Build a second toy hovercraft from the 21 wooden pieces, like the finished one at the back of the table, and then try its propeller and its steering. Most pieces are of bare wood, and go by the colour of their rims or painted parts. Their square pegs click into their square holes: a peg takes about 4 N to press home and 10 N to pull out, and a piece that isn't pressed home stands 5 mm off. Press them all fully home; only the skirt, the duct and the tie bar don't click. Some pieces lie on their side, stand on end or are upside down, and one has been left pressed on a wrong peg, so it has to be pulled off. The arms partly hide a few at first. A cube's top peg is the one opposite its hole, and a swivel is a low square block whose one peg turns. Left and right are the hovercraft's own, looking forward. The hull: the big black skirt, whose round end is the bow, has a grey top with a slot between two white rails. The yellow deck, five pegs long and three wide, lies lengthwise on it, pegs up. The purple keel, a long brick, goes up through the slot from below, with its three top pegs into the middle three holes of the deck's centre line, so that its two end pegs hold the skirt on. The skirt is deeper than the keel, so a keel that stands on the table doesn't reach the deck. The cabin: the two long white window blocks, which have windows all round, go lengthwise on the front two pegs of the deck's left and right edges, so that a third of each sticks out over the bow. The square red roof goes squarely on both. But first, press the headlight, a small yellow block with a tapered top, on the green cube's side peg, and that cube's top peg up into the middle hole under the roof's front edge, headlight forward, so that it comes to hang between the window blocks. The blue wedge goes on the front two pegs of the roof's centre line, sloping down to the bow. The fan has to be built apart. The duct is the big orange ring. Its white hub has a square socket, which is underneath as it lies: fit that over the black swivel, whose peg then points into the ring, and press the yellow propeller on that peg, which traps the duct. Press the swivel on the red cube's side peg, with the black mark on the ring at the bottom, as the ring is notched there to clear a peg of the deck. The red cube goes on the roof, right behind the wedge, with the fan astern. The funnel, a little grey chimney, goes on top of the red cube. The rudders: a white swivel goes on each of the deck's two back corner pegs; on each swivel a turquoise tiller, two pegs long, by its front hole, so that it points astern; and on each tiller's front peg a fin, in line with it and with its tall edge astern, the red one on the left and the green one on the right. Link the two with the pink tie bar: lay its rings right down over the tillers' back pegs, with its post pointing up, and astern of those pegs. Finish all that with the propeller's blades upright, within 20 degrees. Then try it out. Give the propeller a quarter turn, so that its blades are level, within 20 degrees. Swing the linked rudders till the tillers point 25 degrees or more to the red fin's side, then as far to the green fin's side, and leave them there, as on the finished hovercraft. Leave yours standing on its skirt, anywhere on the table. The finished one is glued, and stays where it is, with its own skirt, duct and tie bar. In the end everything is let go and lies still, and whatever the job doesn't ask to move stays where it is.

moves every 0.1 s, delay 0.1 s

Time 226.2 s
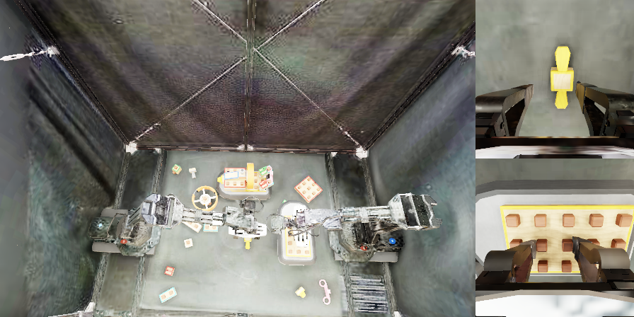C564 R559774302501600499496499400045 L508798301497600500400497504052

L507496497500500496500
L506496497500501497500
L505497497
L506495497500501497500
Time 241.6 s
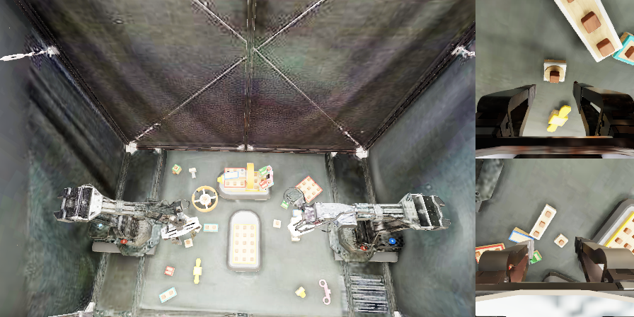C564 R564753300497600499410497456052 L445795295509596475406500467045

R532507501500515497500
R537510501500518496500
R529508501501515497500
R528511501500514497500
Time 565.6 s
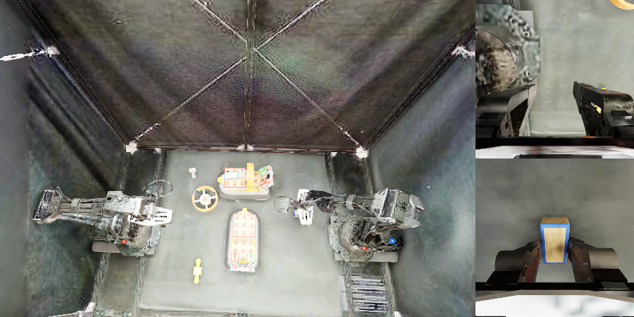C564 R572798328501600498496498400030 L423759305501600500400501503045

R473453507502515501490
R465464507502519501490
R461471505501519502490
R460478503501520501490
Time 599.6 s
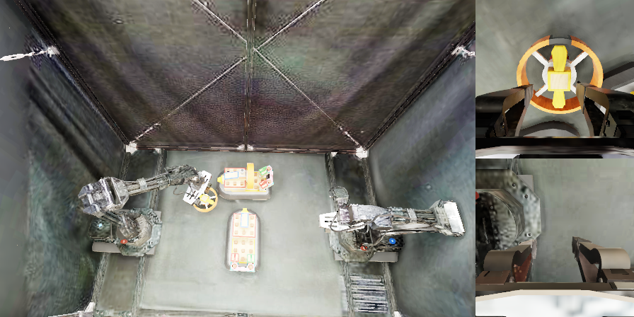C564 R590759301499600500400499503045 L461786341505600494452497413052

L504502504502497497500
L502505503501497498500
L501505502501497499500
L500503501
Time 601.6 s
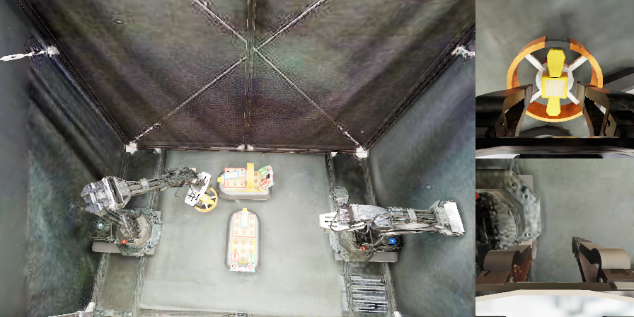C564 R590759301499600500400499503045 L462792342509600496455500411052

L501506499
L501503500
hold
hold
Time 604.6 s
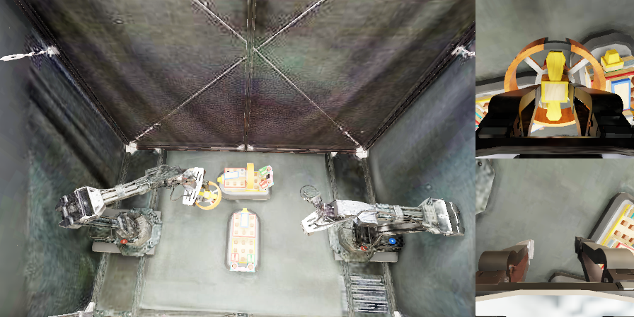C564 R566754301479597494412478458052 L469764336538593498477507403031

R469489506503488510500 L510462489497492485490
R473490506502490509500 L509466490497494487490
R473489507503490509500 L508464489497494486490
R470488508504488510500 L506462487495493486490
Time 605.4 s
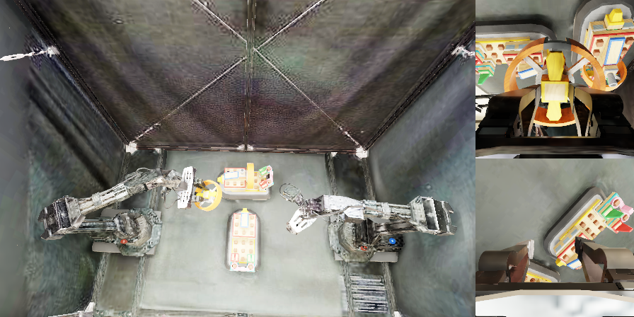C564 R547750304464593493433469432052 L471742329563578499495503400031

R470486510505489511500 L516479487494496487490
R465485512507487512500 L528488485493495487490
R461484515509486513500 L534505487495497491490
R461483516509487514500 L535519490497499495490
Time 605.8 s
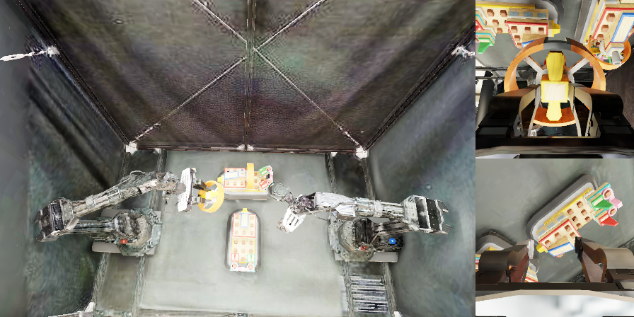C564 R537748307455589493449468420052 L478736325573568499500498400031

R472485512507492511500 L525521496
R472485514507492511500 L514512498
R468484516510489512500 L506504499
R463483520512488513500 L504501499
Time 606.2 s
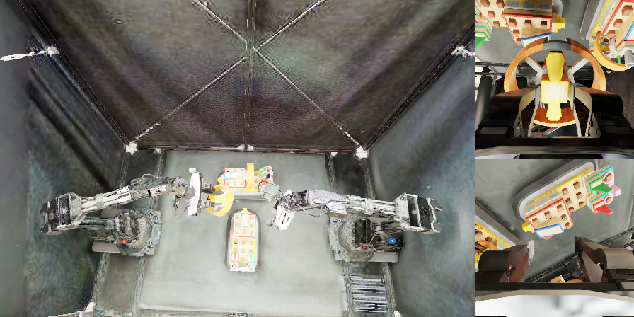C564 R526746310447584494465471411052 L483741324574567498501497400031

R461482521513488514500 L503501499
R462482522513488513500 L504501499
R463481523514489513500 L504501499
R476484517509494510500 L503500499
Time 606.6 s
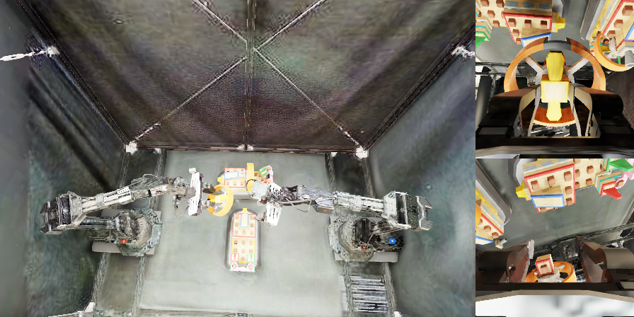C564 R513744316437578497484483403052 L484742324574567498501497400031

R478484516508495510500
R478483516509495509500
R478483517510495509500
R485485512506497507500
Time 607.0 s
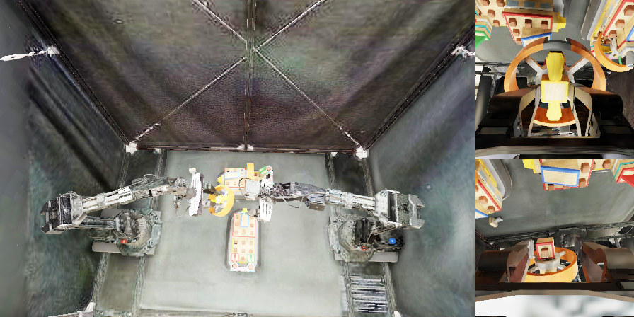C564 R506742320432573499493492401052 L484742324574567498501496400031

R488488510504499506500
R489490508503500506500
R489491507503500505500
R490491506502500505500
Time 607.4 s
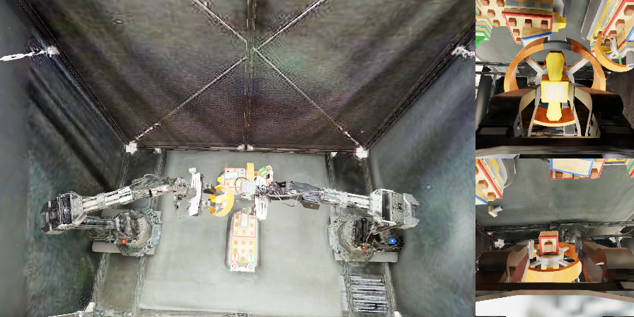C564 R502743322430571500495496400052 L484742324574567498501496400031

R490491506502499505500
R491490506502500505500
R491489506502500505500
R492488506502500504500
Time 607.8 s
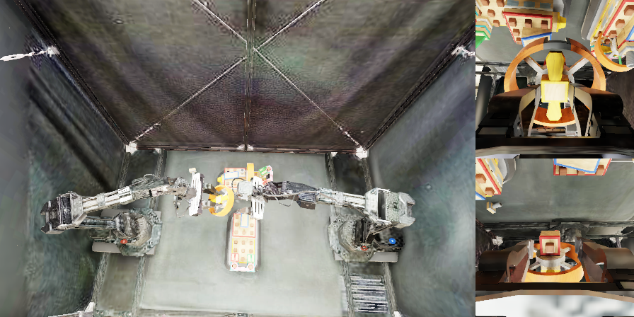C564 R499745323429570501497498400052 L484742324574567498501496400031

R494488505501500504500
R497487504501501504500
R498486504501501504500
R499486504501501504500
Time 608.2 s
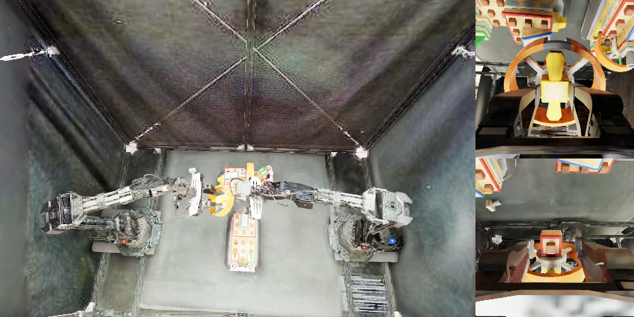C564 R498745323429570501498499400052 L484742324574567498501496400031

R499486503500501504500
R499486504500501504500
R500488503501501503500
R500489502
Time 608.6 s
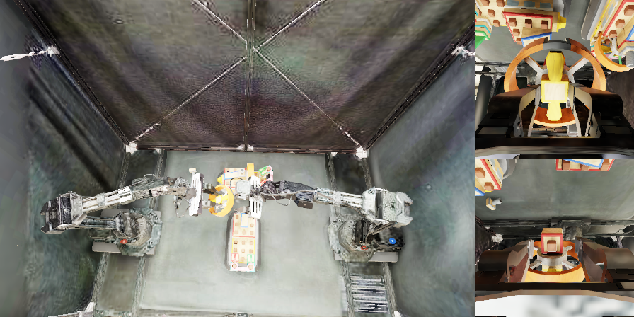C564 R497744324427569501497499400052 L484742324574567498501496400031

R501492501
R500495500
R500498500
hold
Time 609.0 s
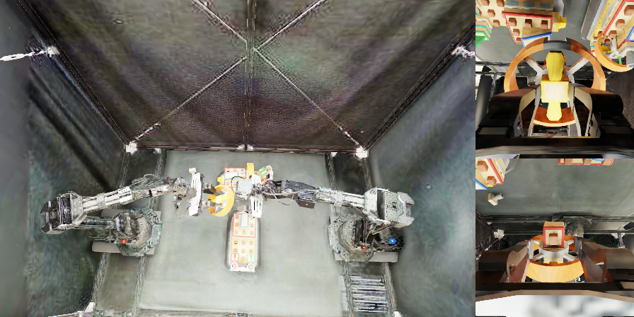C564 R497742324426568502497499400052 L484742324574567498501496400031

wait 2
R498502500
R496505500
R495505500
R494508500
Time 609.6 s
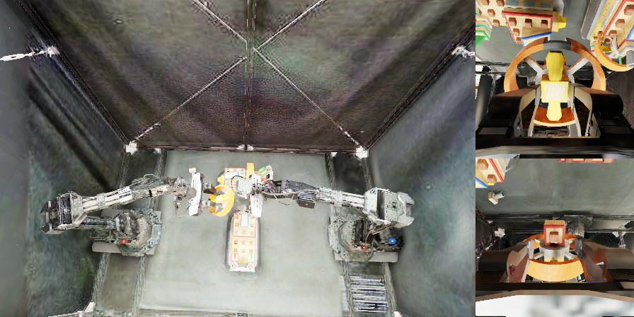C564 R497741324426567502497500400052 L484742324574567498501496400031

R493511501
R494511500499500499500
R494510499
R493512500
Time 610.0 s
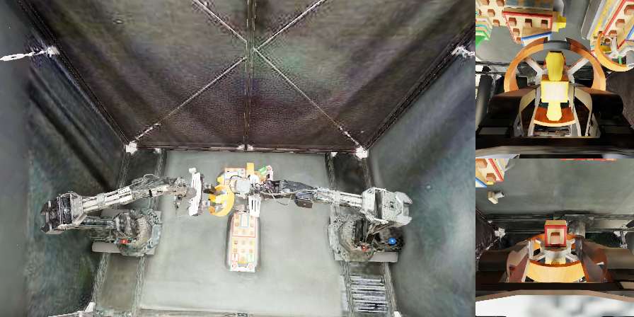C564 R495742325426567503496499400052 L484742324574567498501496400031

R493510499
R496509498
R497507498
R495509498
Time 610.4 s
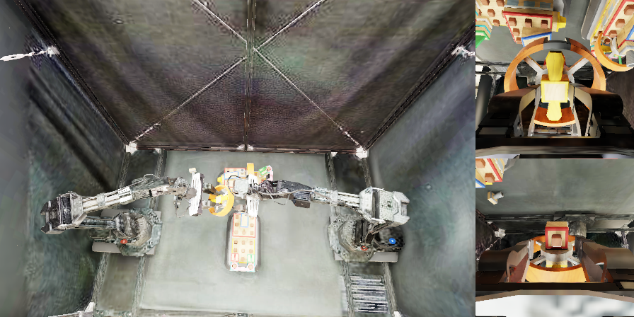C564 R494743325425567503496499400052 L484742324574567498501496400031

R493511498
R493511498
R492511497
R492512497
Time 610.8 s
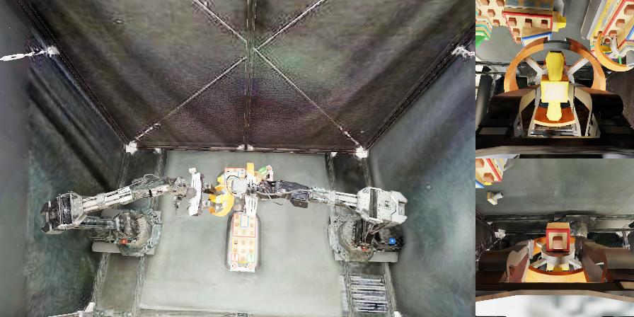C564 R492745326426567503495499400052 L484742324574567498501496400031

R491512496
R493511495
R496507494
R497507494
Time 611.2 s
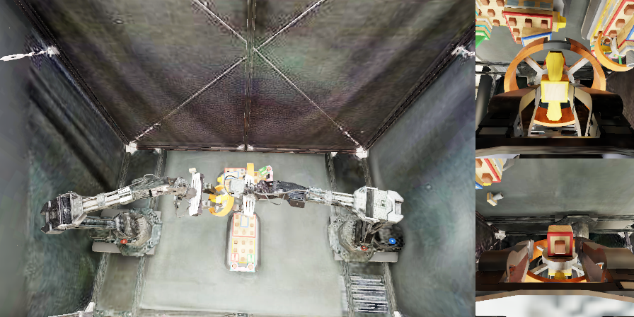C564 R491747326426567503495499400052 L484742324574567498501496400031

R497506494
R497506494
R498507494
R498503495
R499503497
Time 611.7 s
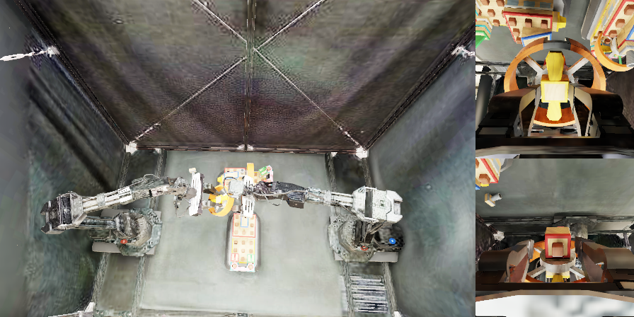C564 R490748325426567502496499400052 L484742324574567498501496400031

R500503499
hold
hold
hold
R500500500500501500460
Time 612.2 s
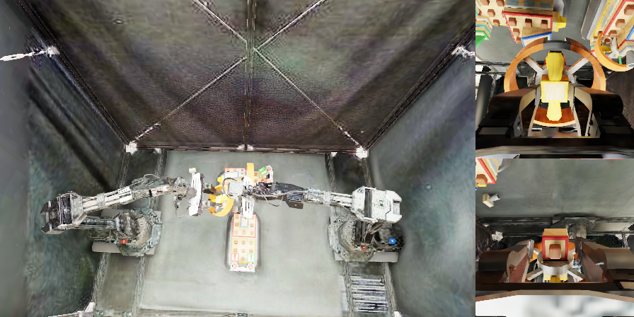C564 R490748325426567502496499400052 L484742324574567498501496400031

R500500500500501500460
R500500500500501500460
R500500500499500500470
R500500500500500500470
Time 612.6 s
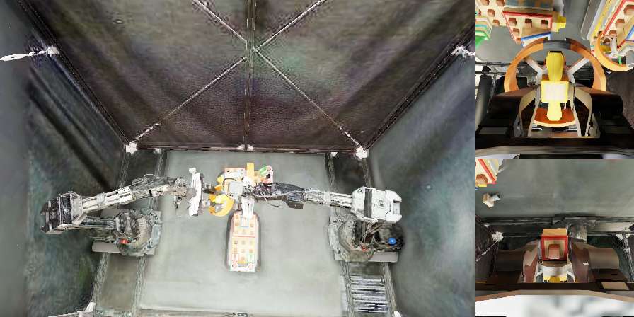C564 R490748325426567502496499400030 L484742324574567498501496400031

R501500500500500500470
hold
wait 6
L500501500500500500514
L500500500500500500512
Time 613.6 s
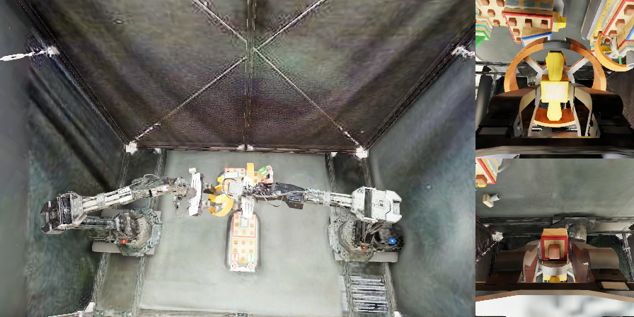C564 R490748325426567502496499400030 L484742324574567498501496400031

L500501500500500500510
hold
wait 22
R506494498501498499490 L489490500
R513489495502496497490 L478480501
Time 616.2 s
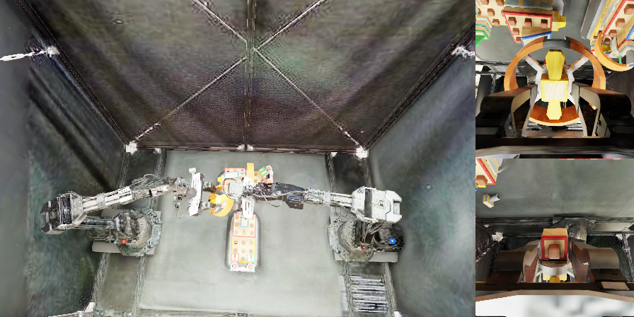C564 R491748324426568502497499400030 L484741324574567498500496400041

R515488495502496497490 L475475503
R509496493505492494490 L476485498504504502500
R504506489508487491490 L478494491508510505500
R500509486510483490490 L479501485511515506500
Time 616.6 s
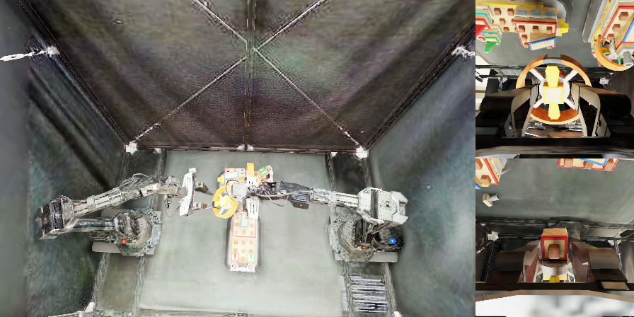C564 R495745322431572500506505400030 L475738322571571496494500400041

R496510483510482490490 L481506483511517507500
R496510483510482490490 L481509482511518507500
R497511484509482490490 L480512484510518508500
R498511484509481490490 L479513485510518508500
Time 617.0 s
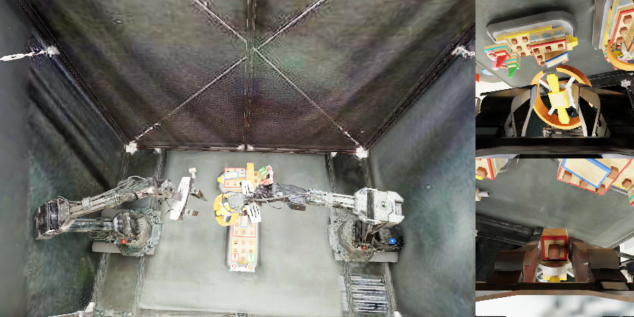C564 R496748317440580495529516406030 L468741315562578491472511405041

R498511484509481489490 L478514485510518508500
R499510485509481489490 L478513486510518507500
R499509485508481490490 L477514487510518508500
R500509486508481490490 L477512490510518508500
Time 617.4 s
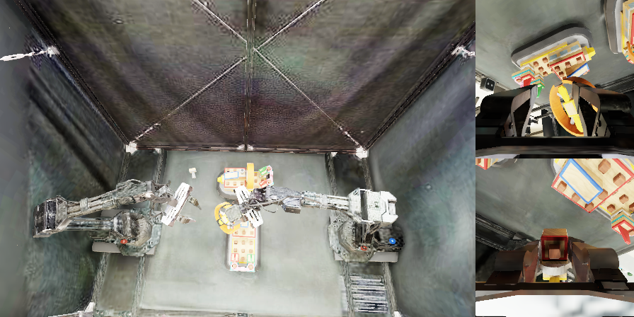C564 R497750313451587493552522417030 L461746310552584487451518415041

R501509487508482490490 L476512490510518508500
R502509486508481490490 L475512492509518508500
R502507486507481490490 L474512493509518508500
R503508487507481490490 L474512494509519508500
